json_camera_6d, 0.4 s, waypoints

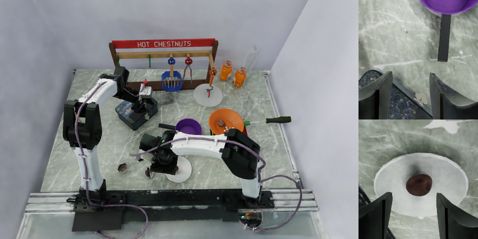R -32 204 930, -11 48 87, 12 -86 50, 46. L -128 -57 994, 85 29 44, -8 90 -44, 40. Camera 953, 3 -52 -85
{"right": {"position": [-0.032, 0.204, 0.930], "rotation": [-0.986, -0.163, -0.039, 0.122, -0.860, 0.496], "gripper": 0.046}, "left": {"position": [-0.128, -0.057, 0.994], "rotation": [0.517, -0.337, -0.787, -0.081, 0.896, -0.436], "gripper": 0.040}}

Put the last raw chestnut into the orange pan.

{"right": {"position": [-0.028, 0.201, 0.931], "rotation": [-0.951, -0.308, 0.033, 0.282, -0.818, 0.500], "gripper": 0.046}, "left": {"position": [-0.128, -0.057, 0.994], "rotation": [0.519, -0.337, -0.785, -0.080, 0.896, -0.437], "gripper": 0.040}}
